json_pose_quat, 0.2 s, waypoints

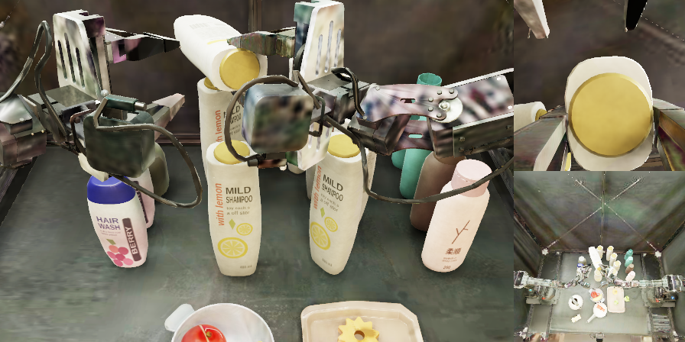R 147 17 323, 61 79 -10, 22 -4 97, 37. L 145 84 316, 70 -70 -16, 20 -3 98, 51. Camera -303 -12 577, 75 2 -66, 1 -100 -1
{"right": {"position": [0.147, 0.017, 0.323], "rotation": [0.151, 0.308, 0.675, 0.653], "gripper": 0.037}, "left": {"position": [0.145, 0.084, 0.316], "rotation": [0.612, 0.686, 0.332, 0.210], "gripper": 0.051}}

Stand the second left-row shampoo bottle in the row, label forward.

{"right": {"position": [0.148, 0.017, 0.317], "rotation": [0.159, 0.306, 0.676, 0.651], "gripper": 0.000}, "left": {"position": [0.146, 0.084, 0.316], "rotation": [0.612, 0.685, 0.332, 0.215], "gripper": 0.052}}
